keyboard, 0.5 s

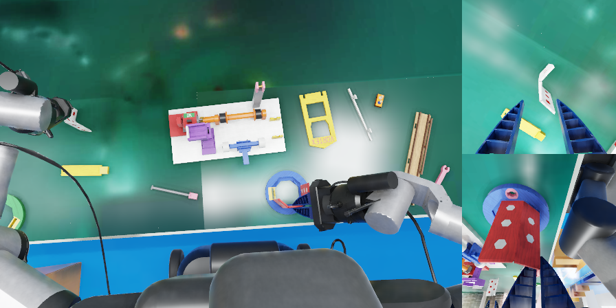R 174 960 4, -50 87 -4, 9 0 -100, 5. L -466 930 242, -15 97 21, 81 0 59, 47. Camera 1071, 0 99 15, 100 0 0

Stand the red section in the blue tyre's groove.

R> d1 f7 x5 L> x1
